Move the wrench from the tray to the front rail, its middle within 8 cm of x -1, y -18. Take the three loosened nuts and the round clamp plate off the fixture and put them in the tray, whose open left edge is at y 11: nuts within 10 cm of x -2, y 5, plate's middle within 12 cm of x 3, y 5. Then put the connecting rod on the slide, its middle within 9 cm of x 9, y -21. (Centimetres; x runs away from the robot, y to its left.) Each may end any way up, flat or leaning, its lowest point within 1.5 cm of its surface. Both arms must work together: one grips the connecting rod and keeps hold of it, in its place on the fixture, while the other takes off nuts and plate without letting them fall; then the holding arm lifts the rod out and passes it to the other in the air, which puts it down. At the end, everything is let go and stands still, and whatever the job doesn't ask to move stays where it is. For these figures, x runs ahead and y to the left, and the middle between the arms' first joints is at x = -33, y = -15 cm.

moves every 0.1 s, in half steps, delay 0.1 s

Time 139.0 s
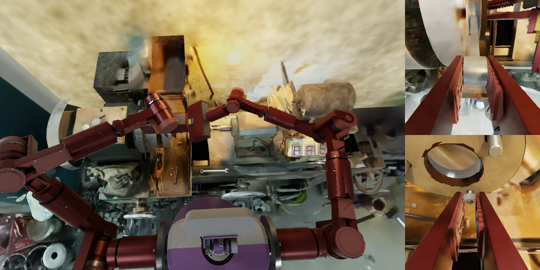C568 R474741355426567496494499600009e618699334 L469714338500600509600499505016e396623280

R502504498472500497491
R504502500472502497491
R506502500472502497491
R504504502500500500491
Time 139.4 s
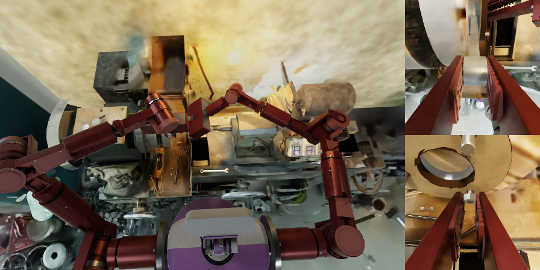C568 R474741354427566482494520598009e614702334 L469714338500600509600499505016e396623280

R504504504526500501491
R506502506532500501491
R504502506532500499491
R504504506534500499491
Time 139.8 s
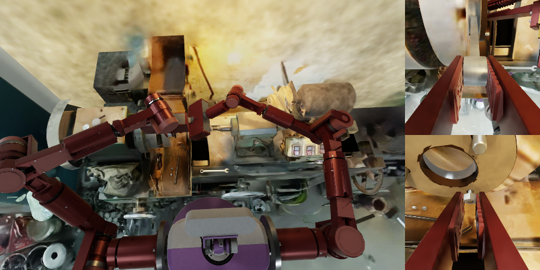C568 R474741355426567492495506600009e617700334 L469714338500600509600499505016e396623280

R506502506534498501491
R506502506534498501491
R504504506534500501491
R504502504520500499491
